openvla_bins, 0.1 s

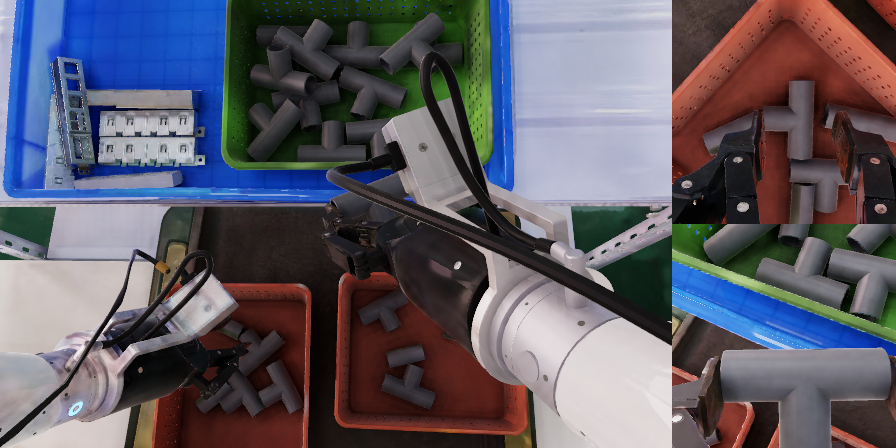R 34 -26 508, -32 -32 89, 91 -37 19, 75. L -129 139 685, 35 2 94, 66 70 -26, 35. Camera 896, -6 -27 -96

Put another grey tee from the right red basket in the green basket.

126 117 129 133 125 130 93 127 134 136 126 127 129 92
